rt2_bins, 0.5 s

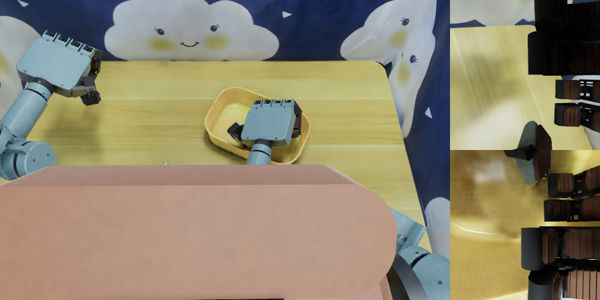R 474 -146 19, -3 -32 -95, -78 60 -19, 8, tips -69 -81 99, -69 -100 105, -45 -105 99, -14 -82 62, 5 -92 52. L 508 274 167, 2 15 -99, 100 9 4, 21, tips -72 82 101, -70 109 105, -48 122 106, -12 82 60, 8 91 52. Camera 8 -14 846, 44 -2 -90, -1 -100 1

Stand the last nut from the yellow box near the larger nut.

0 128 128 144 128 128 128 244 128 128 128 128 128 128 128 128 128 128 128 128 128 128 128 128 128 128 128 128 128 218 128 128 128 128 128 128 128 128 128 128 128 128 128 128 128
